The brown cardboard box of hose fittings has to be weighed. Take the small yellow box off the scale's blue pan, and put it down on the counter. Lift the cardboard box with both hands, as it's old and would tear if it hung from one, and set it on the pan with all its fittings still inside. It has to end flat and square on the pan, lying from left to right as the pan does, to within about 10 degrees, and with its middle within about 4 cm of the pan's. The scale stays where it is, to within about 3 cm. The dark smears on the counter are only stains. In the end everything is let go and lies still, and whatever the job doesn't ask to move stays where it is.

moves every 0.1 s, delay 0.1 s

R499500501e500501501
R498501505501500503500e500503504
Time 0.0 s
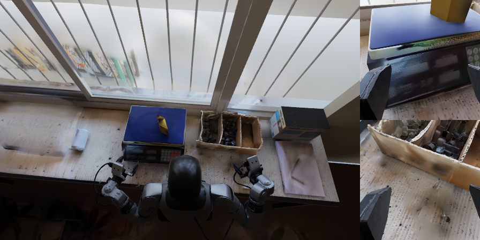C562 R574734319469560574594505535080e575726253 L437734321535526590593499464080e452742256

R495501511503499506500e500506508
R492502517504499509500e499510513
R488502522505498511500e499512518
R484503527505497514500e498514522
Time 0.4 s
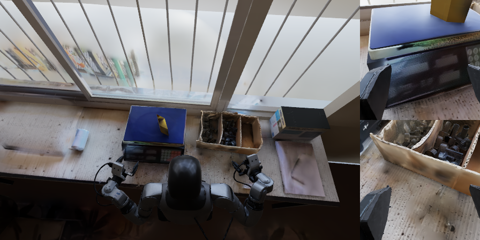C562 R573734323465554576593510535080e574728256 L437734321535526590593499464080e452742256

R479504531505496516500e497515526
R473503536505494517500e496515531
R466501539504492518500e495514536
R459499541503490518500e493511540
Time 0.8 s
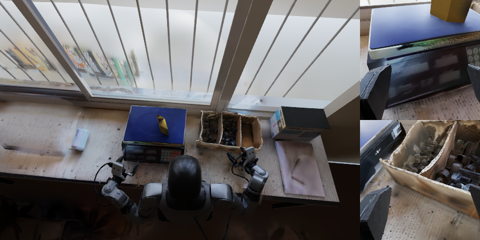C562 R566734335453540578588525540080e573733267 L437734321535526590593499464080e452742256

R451497542502488517500e491509543
R444495541501486516500e489506546
R436492539500484513500e487501549
R430489535499482510500e485496550
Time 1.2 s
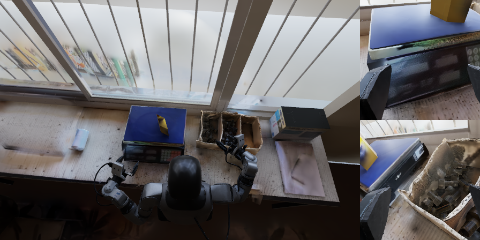C562 R550732351436526573575540552080e570736283 L437734321535526590593498464080e452742256

R425485531498481507500e483491551
R422484524498480503500e480486550
R420484517498480499500e478481547
R421485510498480495500e477477544
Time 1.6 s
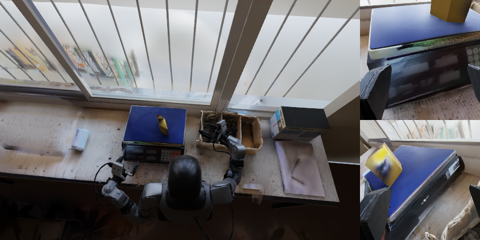C562 R525727364421521557560546566080e565733300 L437734321535526590593498464080e452742256

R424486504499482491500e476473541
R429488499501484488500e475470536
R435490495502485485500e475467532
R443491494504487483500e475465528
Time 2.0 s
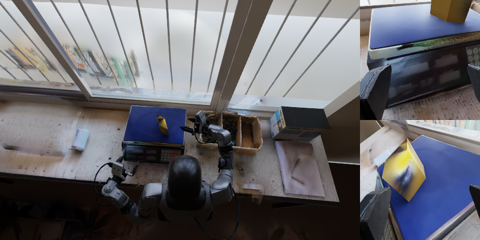C562 R500723367414532540550541576080e557724315 L437734321535526590593498464080e452742256

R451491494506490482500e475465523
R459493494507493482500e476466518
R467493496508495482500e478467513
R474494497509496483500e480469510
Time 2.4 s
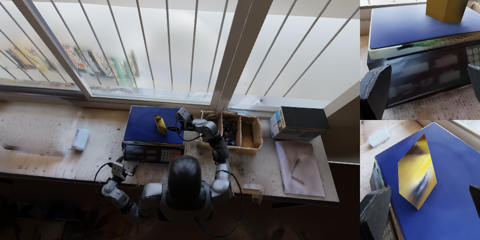C562 R485722366419549533550525583080e549713323 L437734321535526590593498464080e452742256

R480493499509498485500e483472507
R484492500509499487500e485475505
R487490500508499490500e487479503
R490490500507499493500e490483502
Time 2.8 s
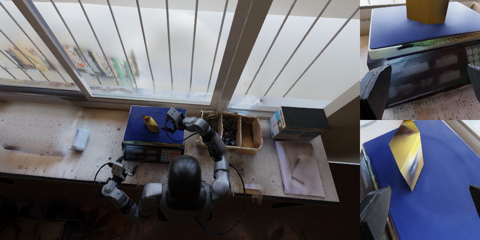C562 R479722366430561536552509585080e543704326 L437734321535526590593498464080e452742256

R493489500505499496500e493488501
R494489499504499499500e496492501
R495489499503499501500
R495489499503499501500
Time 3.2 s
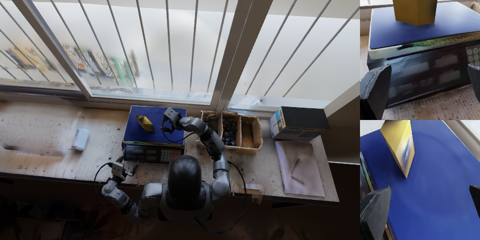C562 R478723367433564538552504585080e541701326 L437734321535526590593498464080e452742256

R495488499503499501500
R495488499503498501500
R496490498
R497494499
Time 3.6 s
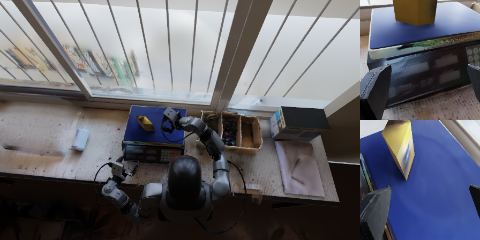C562 R478721367433563539552502585080e541700326 L437734321535526590593498464080e452742256

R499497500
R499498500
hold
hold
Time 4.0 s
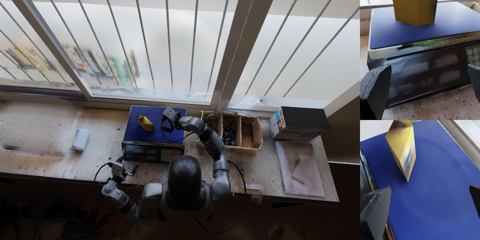C562 R477720367433563539551502586080e541700326 L437734321535526590593498464080e452742256

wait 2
R494500500502502502500
R488500499503503505500
R484499498503503507500
R483497499504503507500
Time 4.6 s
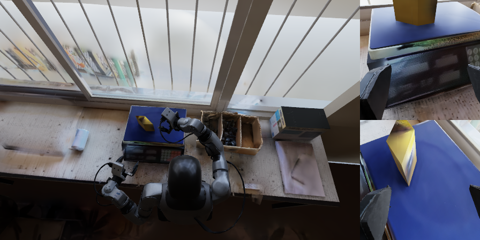C562 R475720367432560542553501585080e540702326 L437734321535526590593498464080e452742256

R483497499504504507500
R489498500503503505500
R489498500503503505500
R488499500503503506500
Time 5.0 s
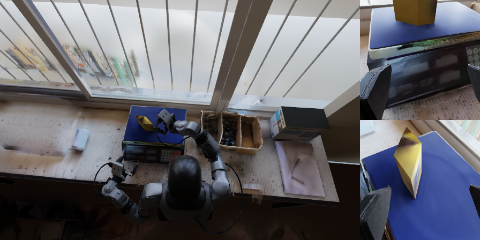C562 R469720366429554546556502583080e537706325 L437734321535526590593498464080e452742256

R484500499504503507500
R484498501505504507500
R484498500505504507500
R490500500504503504500
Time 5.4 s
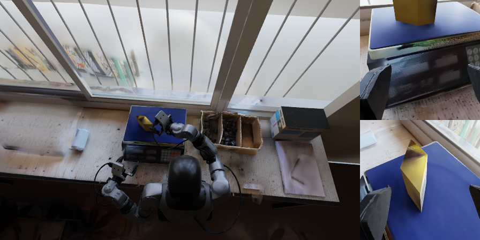C562 R463719366427545551559503581080e534710324 L437734321535526590593498464080e452742256

R490500500504503504500
R487500500504503504500
R483500498505503505500
R484501500505504506500
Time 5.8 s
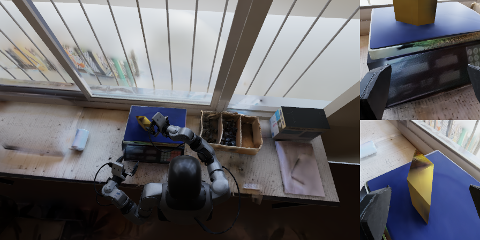C562 R459719366426539555560502580080e531712323 L437734321535526590593498464080e452742256

R485501500505504506500
R490501500504503504500
R493506502502502501500
R494512504
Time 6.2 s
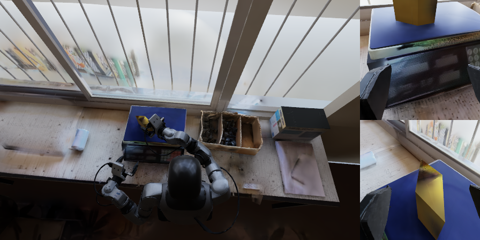C562 R454719367426532560563502577080e528715321 L437734321535526590593498464080e452742256

R493516505
R493513503
R494514503
R493515503
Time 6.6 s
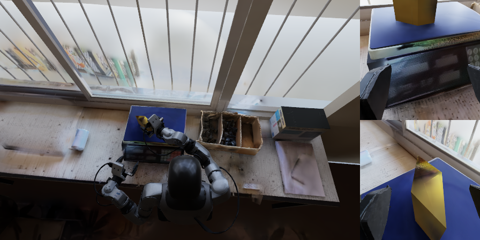C562 R452723369427533561565502576080e526715320 L437734321535526590593498464080e452742256

R492516503
R493515503
R493513503
R493511502
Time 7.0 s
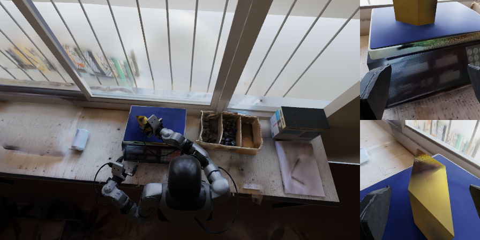C562 R450728371428533561565502576080e524715319 L437734321535526590593498464080e452742256

R494510501
R494508500
R493508500
R494507500
